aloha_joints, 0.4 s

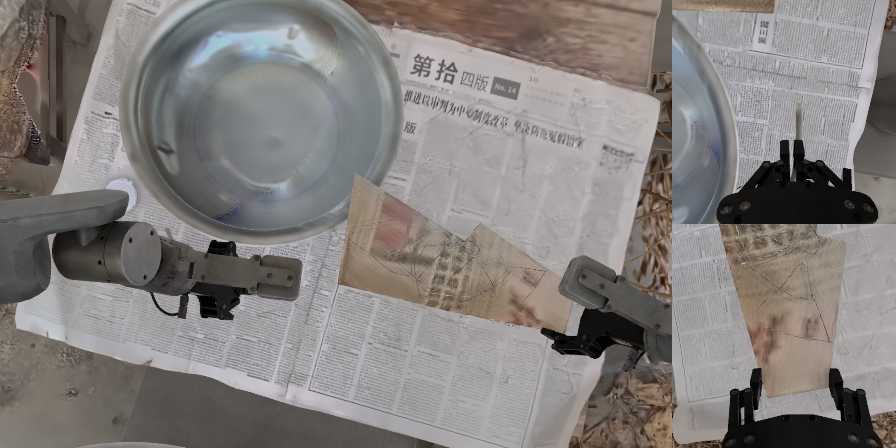R joints 39 71 -60 -86 24 6 63, 383 -309 145, 8 54 -84, 99 -16 -1, 61. L joints -44 51 73 -121 -30 62 -28, 292 67 138, 9 -39 -92, -98 -19 -1, 4. Camera 234 -70 1137, 16 5 -99, 31 -95 0
[-0.774, 0.885, 1.282, -2.114, -0.530, 1.075, -0.493, 0.06, 0.688, 1.241, -1.040, -1.496, 0.422, 0.112, 1.098, 0.89]

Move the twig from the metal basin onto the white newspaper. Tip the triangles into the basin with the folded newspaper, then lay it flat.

[-0.611, 0.849, 1.300, -2.076, -0.510, 1.041, -0.339, 0.00, 0.742, 1.139, -1.038, -1.470, 0.391, 0.218, 1.090, 0.64]
